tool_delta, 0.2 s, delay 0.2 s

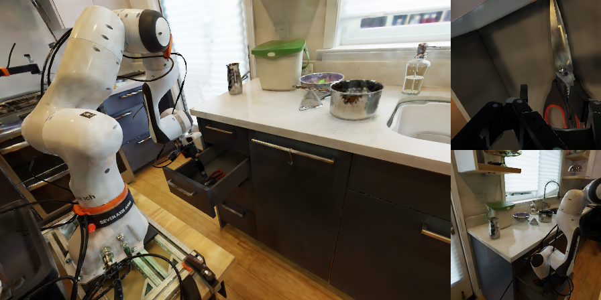R -189 626 848, 36 88 -32, -33 44 83, 46. Camera 377, -7 51 86, 99 14 0

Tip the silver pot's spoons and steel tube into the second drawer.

R493486452500500500501
